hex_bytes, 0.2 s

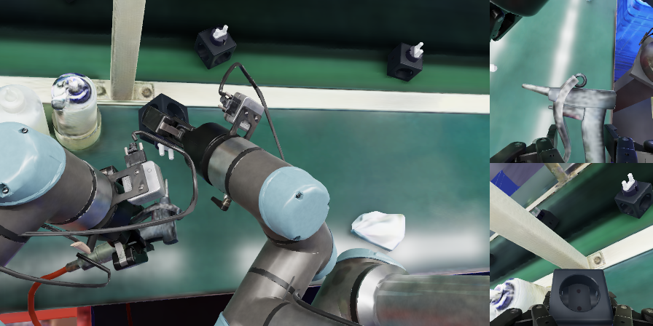R 67 711 316, -44 68 58, 81 58 -5, 58. L 42 726 147, 44 90 0, 27 -13 -95, 55. Camera 862, 25 91 33, 96 -27 0

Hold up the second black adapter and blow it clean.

7CD7B37087AF68A91BC97800800800800800800D6F
